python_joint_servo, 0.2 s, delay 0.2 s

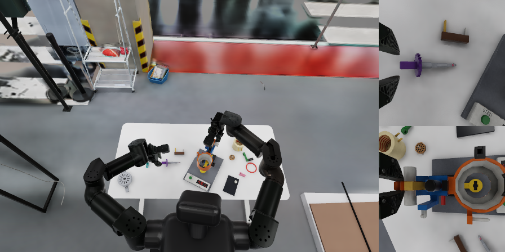R joints -97 -27 95 -69 7 -21 83, 574 -129 239, 12 -6 -99, 46 89 1, 15. L joints -81 55 -96 -101 29 42 -42, 494 220 84, 15 -26 -95, -98 -14 -12, 36. Camera -109 45 1399, 56 -1 -83, 2 -100 2
right.servo_j([-1.694, -0.478, 1.653, -1.201, 0.126, -0.361, 1.441])
right.gripper.move(0.015)
left.servo_j([-1.419, 0.963, -1.678, -1.766, 0.499, 0.733, -0.741])
left.gripper.move(0.036)

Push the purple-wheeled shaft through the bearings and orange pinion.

right.servo_j([-1.694, -0.478, 1.653, -1.202, 0.126, -0.361, 1.441])
right.gripper.move(0.000)
left.servo_j([-1.378, 0.916, -1.685, -1.700, 0.495, 0.701, -0.711])
left.gripper.move(0.037)
